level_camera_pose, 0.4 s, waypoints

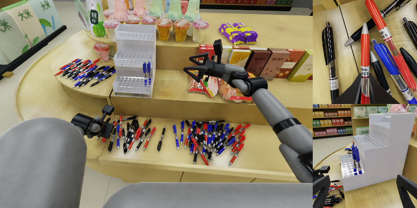R 136 338 558, -92 0 38, 38 1 92, 89. L -230 645 440, 17 87 46, 93 1 -36, 9. Base. Camera 661, 0 72 70, 100 0 0
R534585389408500538538501592089 L443661360517587546593501464009 B500500500

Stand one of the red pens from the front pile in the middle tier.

L446638363506587549574529439000
